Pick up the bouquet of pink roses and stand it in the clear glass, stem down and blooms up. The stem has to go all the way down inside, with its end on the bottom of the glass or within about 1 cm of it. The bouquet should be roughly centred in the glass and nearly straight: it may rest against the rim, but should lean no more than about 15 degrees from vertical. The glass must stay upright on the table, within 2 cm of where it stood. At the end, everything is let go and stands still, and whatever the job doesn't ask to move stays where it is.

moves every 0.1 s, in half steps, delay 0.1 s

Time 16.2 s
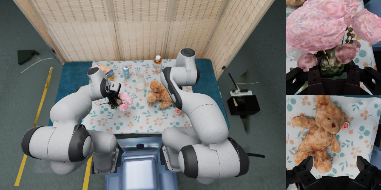C562 R547733385500600502507502400085e553649265 L449757374533594491486495401042e423644274

L558354559500490447490
L562358568500490447490
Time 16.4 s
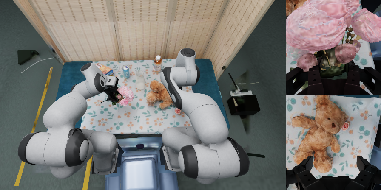C562 R547733385500600502507502400085e553649265 L452747378544589494490498401042e421644271

L565362575500490447490
L568368586500490447490
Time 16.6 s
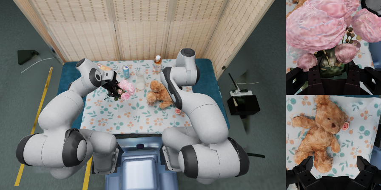C562 R547733385500600502507502400085e553649265 L458734384558581498496500400042e419645271

L568376594500490447490
L572390605500490449490
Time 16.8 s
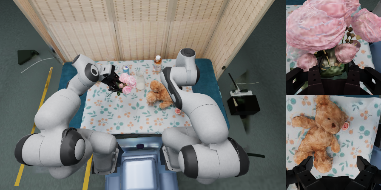C562 R547733385500600502507502400085e553649265 L462724390568573502500502400042e418644273

L574400614500492449490
L570422611500494455490
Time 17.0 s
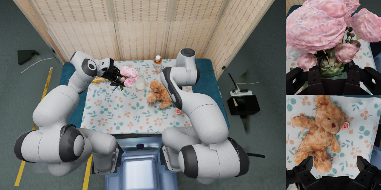C562 R547733385500600502507502400085e553649265 L466718395574567504504502400042e418643276

L566438606499496459490
L561450601500496463490
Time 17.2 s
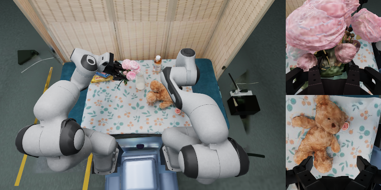C562 R547733385500600502507502400085e553649265 L471713401580559507507502400042e418642282

L543466578500500473490
L543472578502498474490
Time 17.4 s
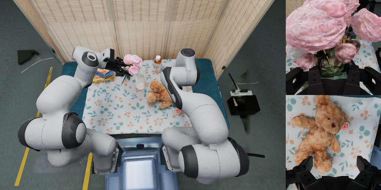C562 R547733385500600502507502400085e553649265 L474710407584553508509501400042e419642286

L546472583503498472490
L553470590503496468490
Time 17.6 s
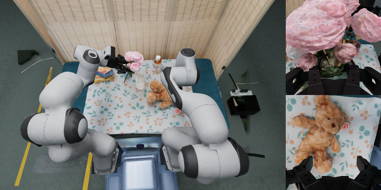C562 R547733385500600502507502400085e553649265 L477708411587548510511500401042e419641291

L544478576502498474490
L547486581504498476490
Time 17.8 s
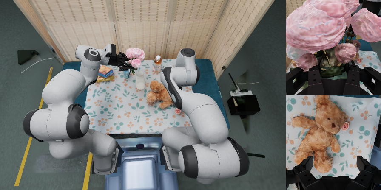C562 R547733385500600502507502400085e553649265 L480706416590543512514499401042e421641295

L546488583504498476490
L546488583504498474490
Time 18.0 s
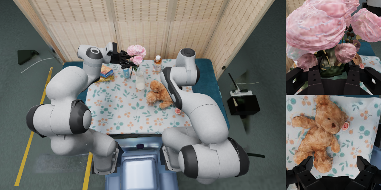C562 R547733385500600502507502400085e553649265 L483705420591538514516499401042e422641299

L543492578505498477490
L532494563504500482490
